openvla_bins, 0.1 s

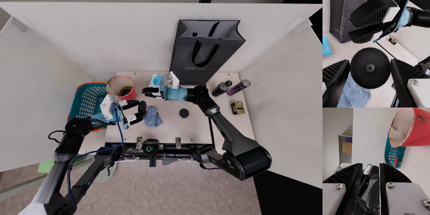R -74 -71 439, -98 -8 19, 18 14 97, 29. L -101 1 442, 84 -30 45, 53 59 -61, 72. Camera 690, 0 -28 -96

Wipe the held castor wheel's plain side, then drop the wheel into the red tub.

129 131 137 134 131 125 75 129 133 136 131 122 136 147
